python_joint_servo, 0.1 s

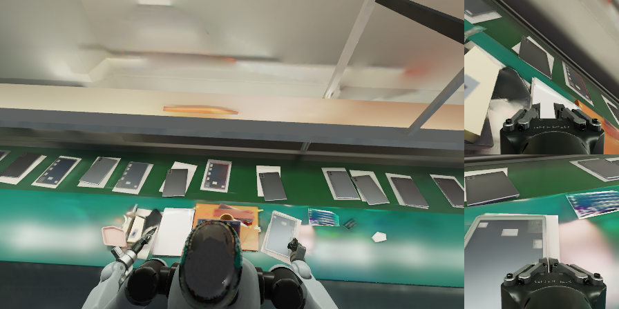R joints -116 43 35 114 56 -5 28, 338 -445 13, 76 -22 -62, -28 -96 0, 4. L joints 128 -53 -58 -100 -79 7 31, 321 430 77, 89 -28 -36, 1 -77 64, 24. Camera -111 -39 1274, 67 1 -74, 5 -100 2
right.servo_j([-2.032, 0.744, 0.603, 1.995, 0.977, -0.092, 0.482])
right.gripper.move(0.004)
left.servo_j([2.242, -0.921, -1.010, -1.747, -1.373, 0.131, 0.549])
left.gripper.move(0.024)

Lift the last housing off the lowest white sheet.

right.servo_j([-2.032, 0.745, 0.603, 1.994, 0.976, -0.091, 0.481])
right.gripper.move(0.000)
left.servo_j([2.244, -0.923, -1.010, -1.748, -1.375, 0.132, 0.548])
